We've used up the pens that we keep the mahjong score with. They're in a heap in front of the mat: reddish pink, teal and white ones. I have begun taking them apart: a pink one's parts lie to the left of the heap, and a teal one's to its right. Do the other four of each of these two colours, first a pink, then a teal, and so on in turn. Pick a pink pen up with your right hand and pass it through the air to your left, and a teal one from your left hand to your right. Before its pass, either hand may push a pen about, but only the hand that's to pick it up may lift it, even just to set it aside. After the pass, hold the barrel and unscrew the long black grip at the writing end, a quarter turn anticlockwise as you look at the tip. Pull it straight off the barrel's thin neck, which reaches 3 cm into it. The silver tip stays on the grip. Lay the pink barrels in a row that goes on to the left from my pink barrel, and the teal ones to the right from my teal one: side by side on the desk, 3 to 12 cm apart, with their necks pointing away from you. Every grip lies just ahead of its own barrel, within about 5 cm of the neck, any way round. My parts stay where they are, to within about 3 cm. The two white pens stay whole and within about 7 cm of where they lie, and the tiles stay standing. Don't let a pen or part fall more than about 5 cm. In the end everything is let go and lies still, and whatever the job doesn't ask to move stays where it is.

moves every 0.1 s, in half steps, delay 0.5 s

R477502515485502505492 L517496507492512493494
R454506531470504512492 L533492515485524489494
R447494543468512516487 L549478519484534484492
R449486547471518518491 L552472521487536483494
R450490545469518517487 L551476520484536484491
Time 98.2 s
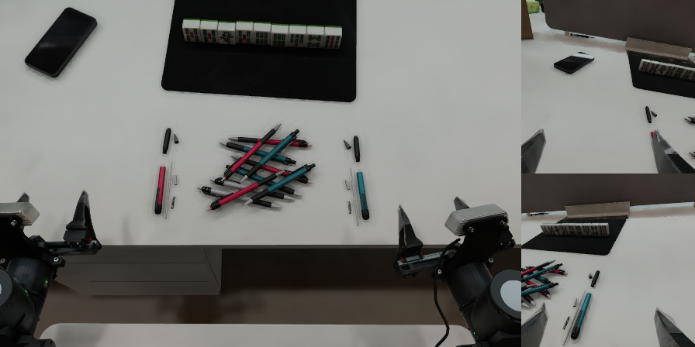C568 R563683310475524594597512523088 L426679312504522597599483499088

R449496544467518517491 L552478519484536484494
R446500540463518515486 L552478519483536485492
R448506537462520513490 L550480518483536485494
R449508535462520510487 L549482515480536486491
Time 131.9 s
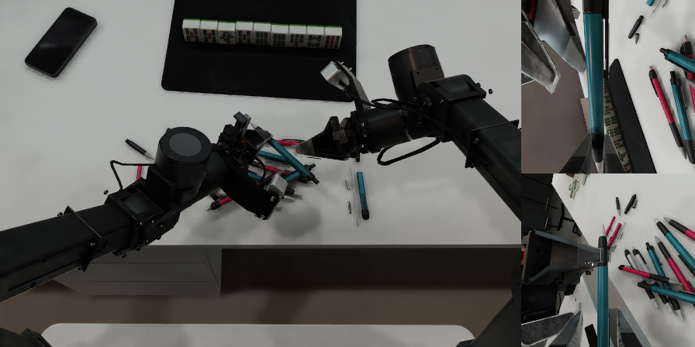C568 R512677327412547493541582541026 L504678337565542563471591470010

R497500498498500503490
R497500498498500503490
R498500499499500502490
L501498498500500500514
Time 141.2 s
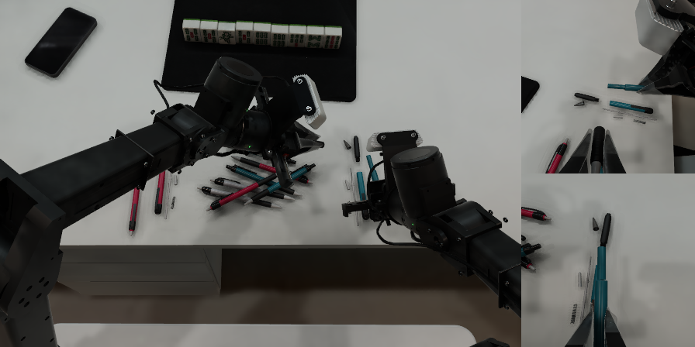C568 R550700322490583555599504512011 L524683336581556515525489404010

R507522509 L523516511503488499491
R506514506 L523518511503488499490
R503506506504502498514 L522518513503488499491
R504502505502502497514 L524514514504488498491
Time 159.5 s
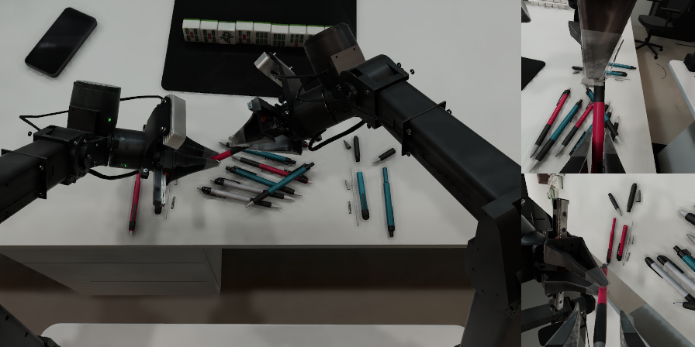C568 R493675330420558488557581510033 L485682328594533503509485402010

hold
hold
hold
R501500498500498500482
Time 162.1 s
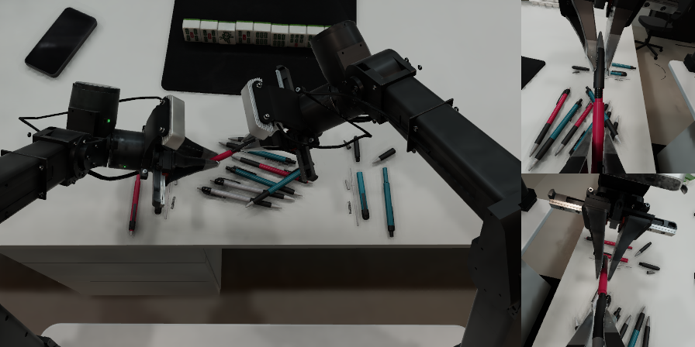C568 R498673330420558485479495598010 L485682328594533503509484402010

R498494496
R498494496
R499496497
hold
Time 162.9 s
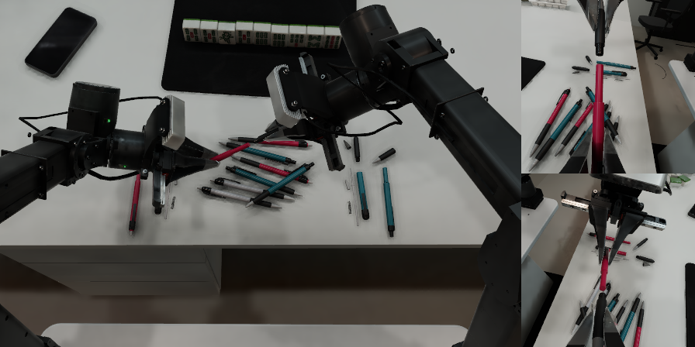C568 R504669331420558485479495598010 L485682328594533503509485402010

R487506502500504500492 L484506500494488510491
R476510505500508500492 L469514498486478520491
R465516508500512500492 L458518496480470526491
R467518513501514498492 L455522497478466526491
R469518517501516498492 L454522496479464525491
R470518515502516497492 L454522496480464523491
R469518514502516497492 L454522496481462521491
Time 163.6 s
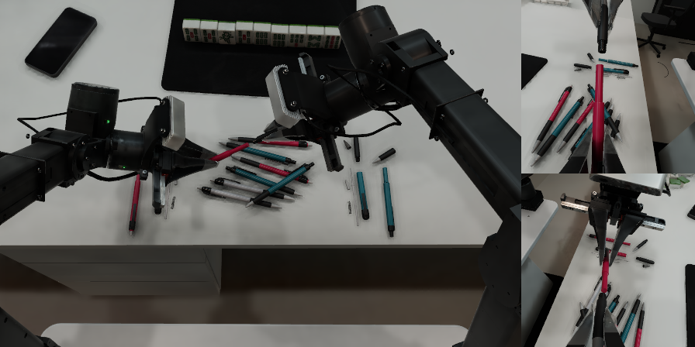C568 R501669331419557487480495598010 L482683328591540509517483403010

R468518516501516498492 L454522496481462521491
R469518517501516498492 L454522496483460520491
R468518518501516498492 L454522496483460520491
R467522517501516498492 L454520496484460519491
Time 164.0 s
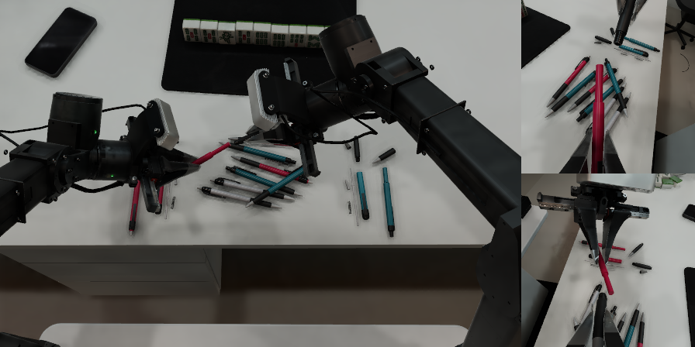C568 R496671332418557492487496599010 L474686327582554521537478410010

R467524517501518498492 L454520496487458518491
R469526517501518498492 L455522494488458516491
R468522518501518498492 L454522496490456517491
R468522518501516498492 L453520498491456516491
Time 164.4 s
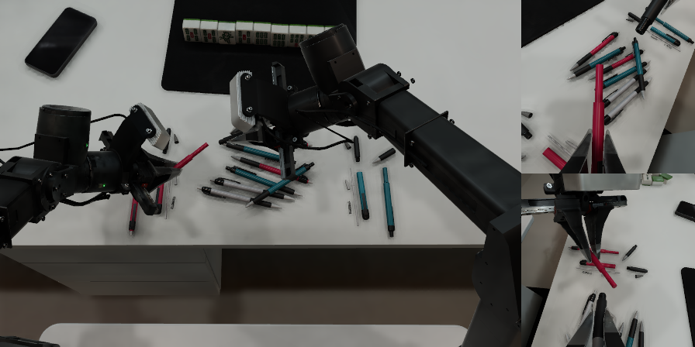C568 R490673333418557498494496600010 L466690327567566533560477423010

R468522518501516498492 L453518498493456517491
R468524518501516498492 L453520498494456515491
R468524518502518501492 L452520495496454514491
R468522518502518501492 L452520495499454513491
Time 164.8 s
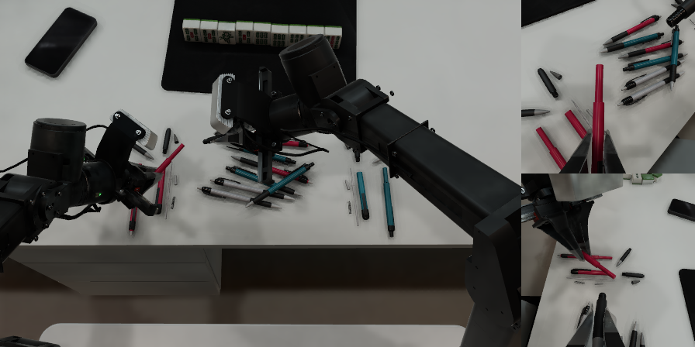C568 R484676334418557504502496600010 L458693326550575543579481442010

R468520518502518501492 L452516499501454514491
R468520518502518501492 L453516500502454513491
R467518520502518501492 L453518500505452512491
R468518518502516501492 L449534500504462509491
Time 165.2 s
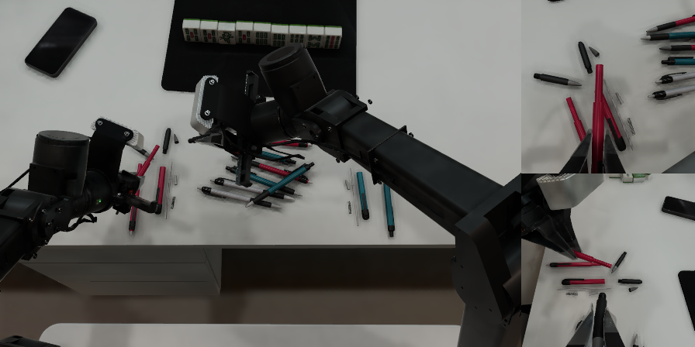C568 R478680335418557509509497600010 L450696324530581550593488465010

R470516519502516501492 L443548499505474508491
R477508519503514502492 L454542499504484505491
R477508519503514502492 L476530505505492503491
R472510520503516502492 L492524509506496501491
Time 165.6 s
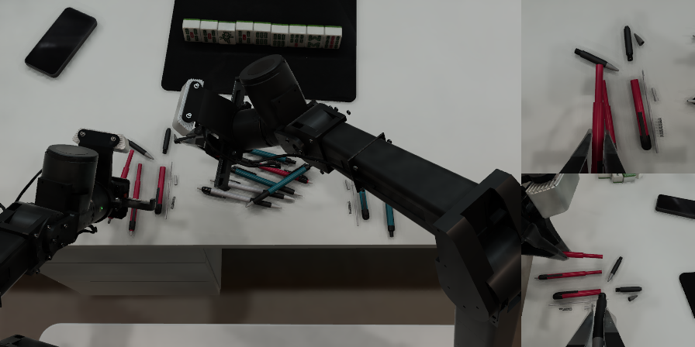C568 R472683336419557515517498599010 L443700323509583555599496490010

R466514519503518502492 L494522506
R466514519505518503492 L494514503
R466512522505518503492 L494504503502498501515
R468512523504518505492 L494502503502498501515
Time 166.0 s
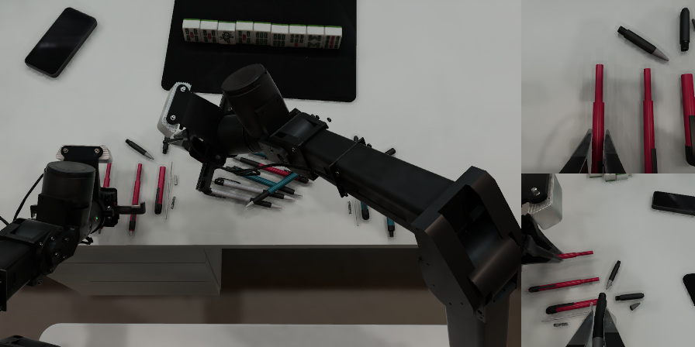C568 R467685337420557520523498597010 L436707322501583556600499501010

R468510523502518504492 L490480482495498501511
R469510521502516504492 L487456462490498501500
R472508520504516505492 L484446451486498501500
R457518526504522505492 L478458443476498502500
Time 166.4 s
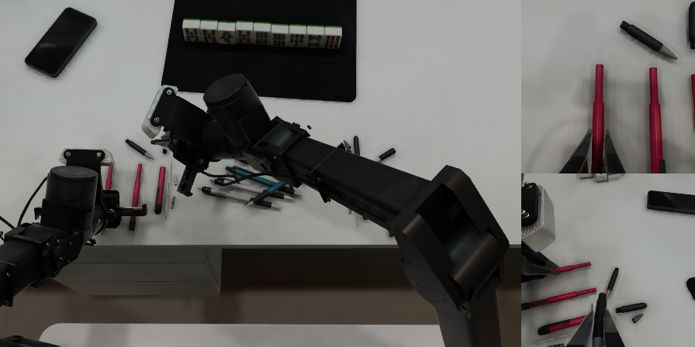C568 R460689338421556526531498595010 L436710323501582557600499501016

R441524530505528508492 L474462438470498503500
R431528531504532509492 L472462437468500502500
R455518525503524506492 L481478454477500500500
R464516530503520506492 L483480458477500500500
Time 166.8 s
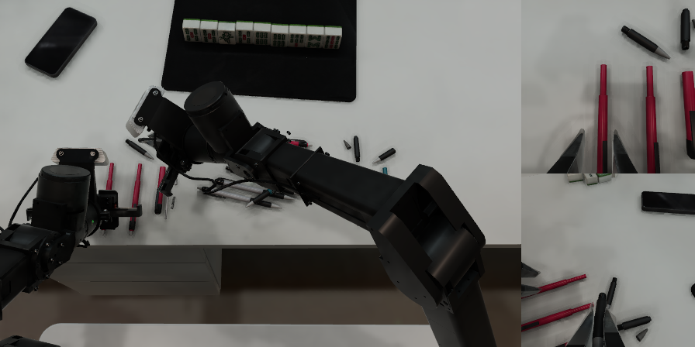C568 R455691339422555531536499593010 L434703319501583555600498501023

R463516532503518506492 L484478460478500501500
R466524534504520505492 L483474462481500501500
R471524522502516504492 L486480464481500501500
R474516520504514505492 L488484470484500500500
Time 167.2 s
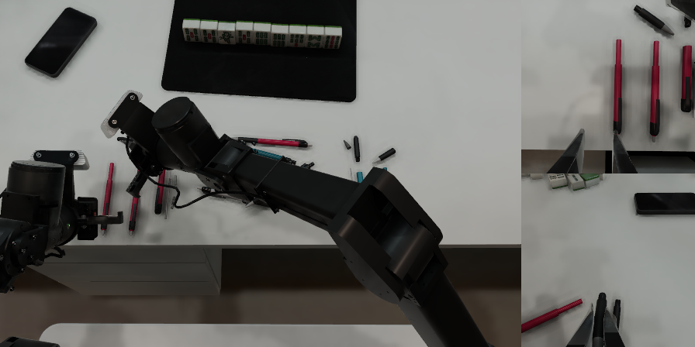C568 R444697341425553540547500588010 L430695310499591542600500503023

R481510521504512505492 L491486476488500500500
R492504518503510502492 L493494484492500502500
R497504512503508502492 L496498491
R500510512503508502492 L498502496
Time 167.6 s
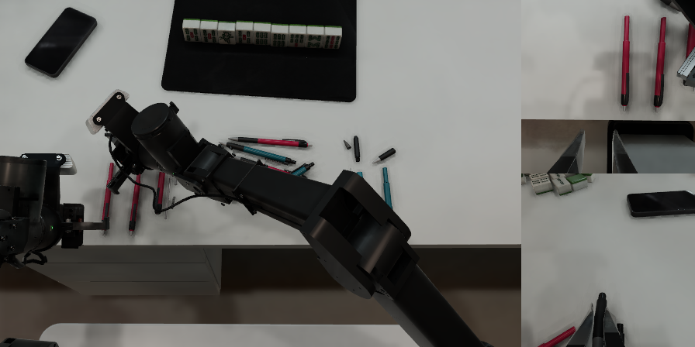C568 R438701345427551545553501585010 L427690304499595531600500502023

R500514512503506502492
R501516510503506502492
R500510512505506503492
R500510512505506503492
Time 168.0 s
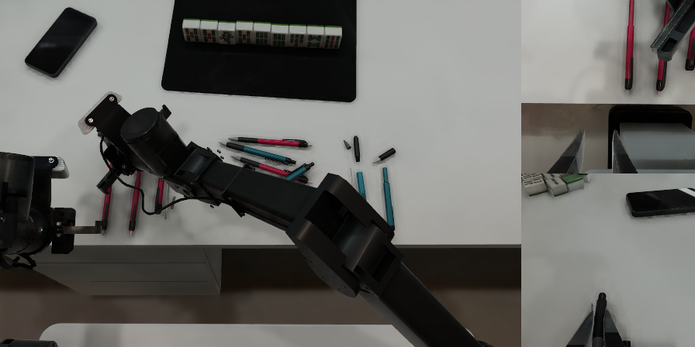C568 R435703346428551547555501583010 L426688301500596527600500502023

R503508511504506500514
R504504509504506500513
R504502509504506500510
R503500511503506502500
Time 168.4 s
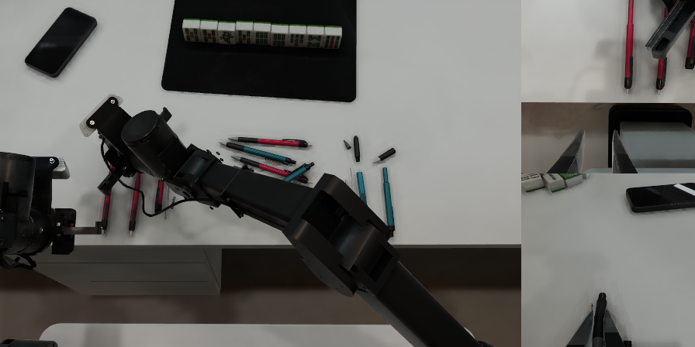C568 R435706346428551547556502583010 L426688301500596527600500502023

R503498511503506502500
R503498511503506502500
R502500508502506501500
R501502505
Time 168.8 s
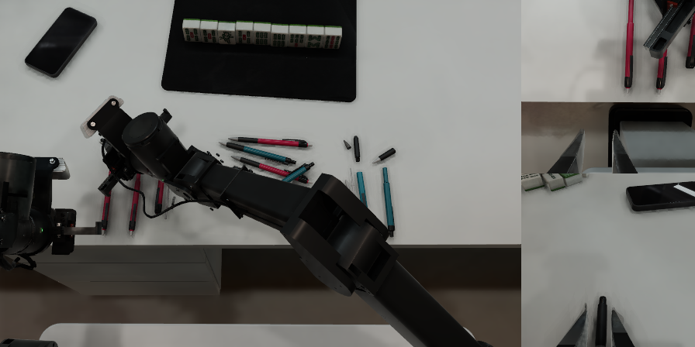C568 R435707346428551547556502583021 L426689301500596526600500502023

hold
hold
hold
hold
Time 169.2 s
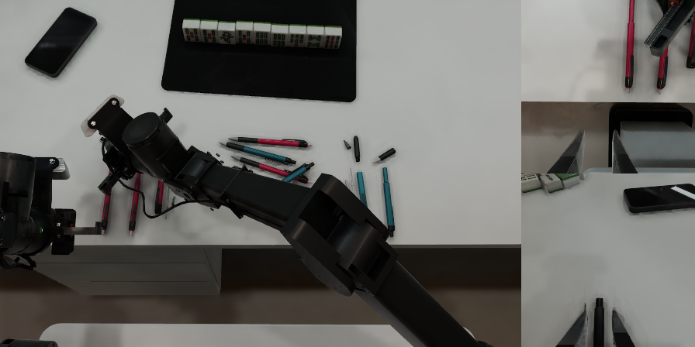C568 R435706347429550549557501582021 L426689301499596526600500502023

R515474495
R528448488496498502500
R536424486495498504500
R521438492499498506500
R537460492491498507500
R555474486483496506500
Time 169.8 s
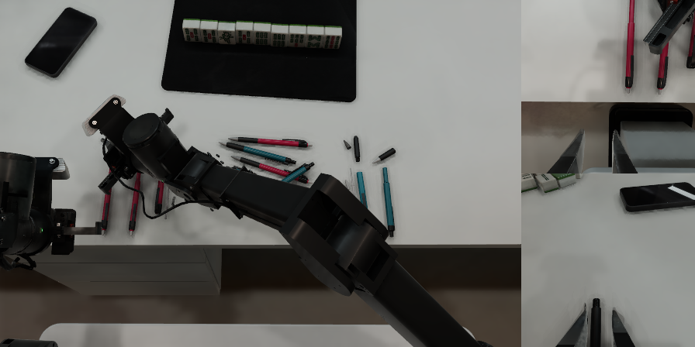C568 R437706347430551550558501581021 L426689301499596526600500502023

R564458486481496509500
R544458496488498509500
R545466491486496508500 L522500506497508501500
R554472483482494508500 L544500512496516502500
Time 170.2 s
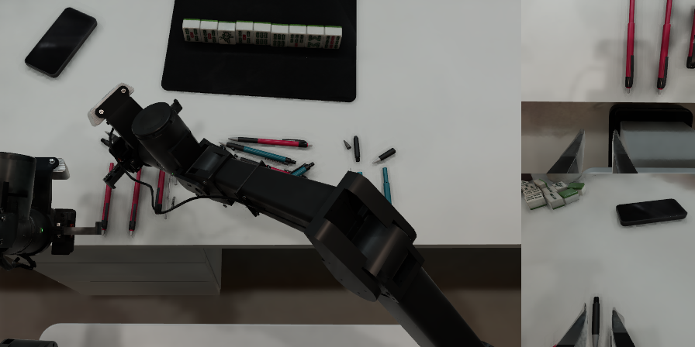C568 R442697345428549549558504581021 L426689301499596526600500502023

R564460482478494510500 L557500517495520504500
R542468488486496508500 L537498512498512503500
R547476488485496505500 L536498514498512503500
R558480481481496505500 L545498515497516505500
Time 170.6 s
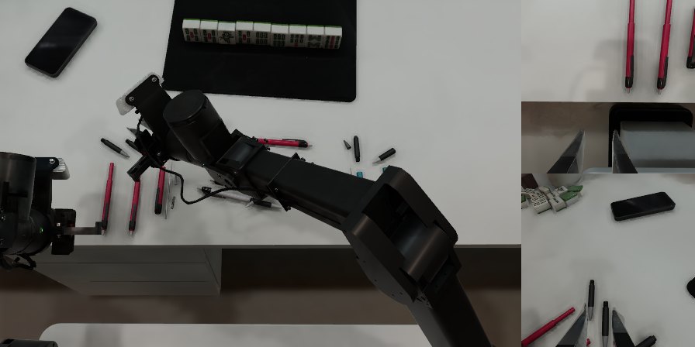C568 R452691345426550544558515580021 L427689301499597525600501500023

R569468481477494507500 L555500516495520504500
R548474489484496507500 L535500511498512503500
R548482486483496506506 L535500511498512503500
R559486479481494505506 L545500515496516502500
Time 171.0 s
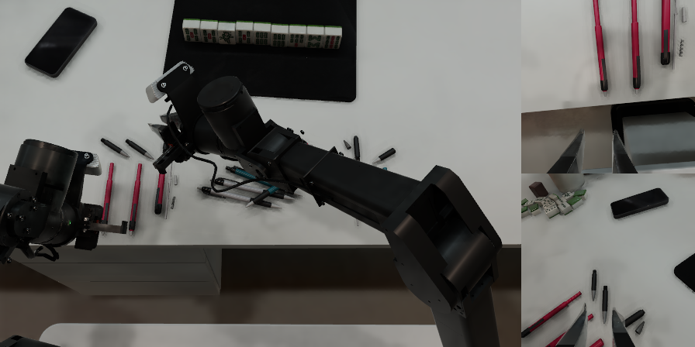C568 R462685343423550538556525579021 L436688304500597523599503489023

R571478477477494507500 L555500516494522503500
R552482487485496505500 L536500510496514502500
R550488483484494504500 L537500508496514502500
R558488476479492504500 L545500510496518502500
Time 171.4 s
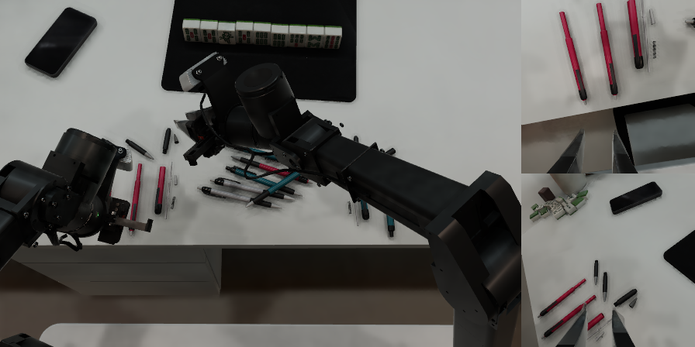C568 R474680341420551531553537576024 L446689307500598520597505476023

R572484475475492506500 L556500515495522504500
R552488482484496504500 L536500510496516502500
R550492478484494504500 L534500509496516502500
R557488473479492504500 L545498510495520504500
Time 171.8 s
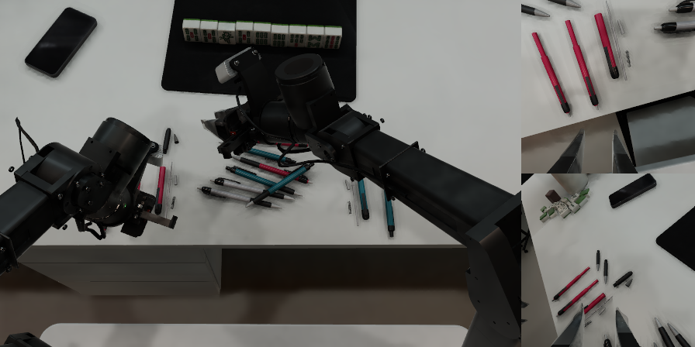C568 R483677340418550526551545573026 L453689309500599517595506468023

R574482476476492505500 L557500513494524503500
R551488481484494504500 L535500507495518501500
R550486478484492504500 L534500506495516501500
R556482475481492505500 L544500507495520501500
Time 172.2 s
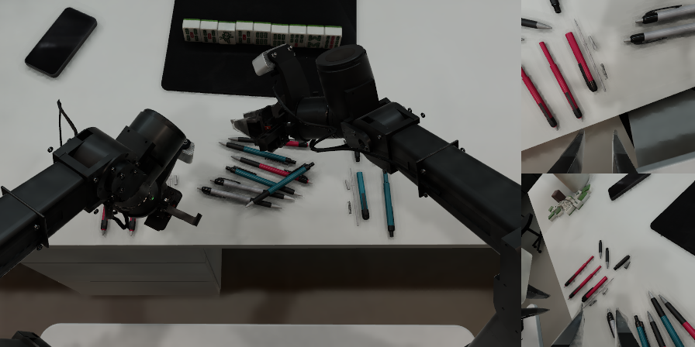C568 R494674338416550520549555568026 L461689311500599515591506458023

R574478476478492506500 L558502511495524501500
R550484478485494505500 L539500504495518501500
R547484475483492506505 L537502503493518500500
R556480472480492507505 L543504506493520500500
